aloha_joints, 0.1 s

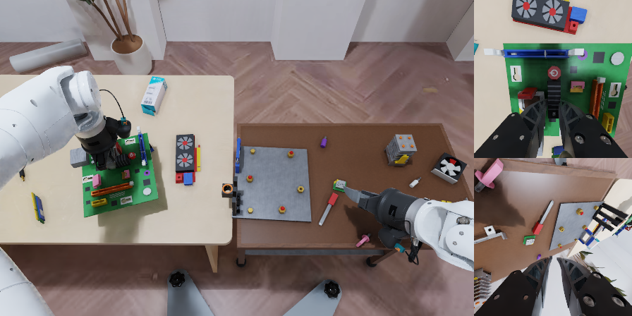R joints -31 -5 0 -120 -68 -13 11, 417 -195 132, 58 48 -66, -16 86 48, 17. L joints -11 -41 42 -60 -34 19 -64, 483 413 103, 0 0 -100, -95 -32 0, 18. Camera 85 64 814, 51 3 -86, 5 -100 0
[-0.189, -0.712, 0.726, -1.048, -0.594, 0.338, -1.114, 0.21, -0.533, -0.090, -0.009, -2.095, -1.193, -0.221, 0.188, 0.20]

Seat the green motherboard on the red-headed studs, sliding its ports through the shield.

[-0.238, -0.732, 0.719, -1.131, -0.592, 0.405, -1.124, 0.00, -0.530, -0.089, -0.006, -2.092, -1.195, -0.224, 0.186, 0.19]
